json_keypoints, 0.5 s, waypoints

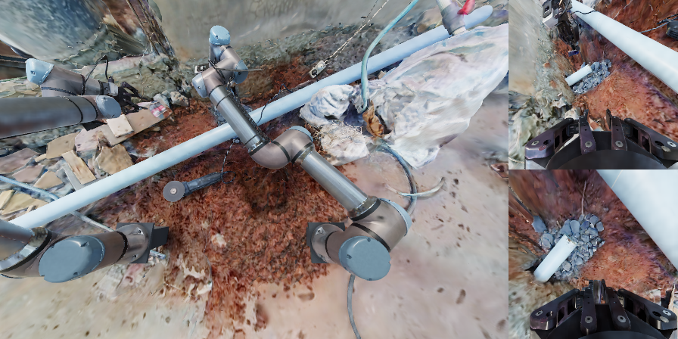R 777 123 355, 2 33 -95, -88 45 14, 19. L 661 460 415, 33 -42 -85, -92 6 -39, 40. Camera 136 -104 1029, 27 0 -96, 0 -100 0
{"right": {"points": [774.7, 83.5, 468.5, 794.2, 113.9, 352.4, 759.6, 131.3, 357.7]}, "left": {"points": [621.3, 510.2, 516.6, 633.3, 461.6, 403.5, 688.3, 458.0, 426.7]}}

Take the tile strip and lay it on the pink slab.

{"right": {"points": [680.0, 195.2, 468.2, 670.6, 246.6, 359.6, 651.3, 241.2, 360.6]}, "left": {"points": [633.6, 364.3, 530.2, 614.5, 304.5, 423.6, 673.6, 314.1, 424.5]}}
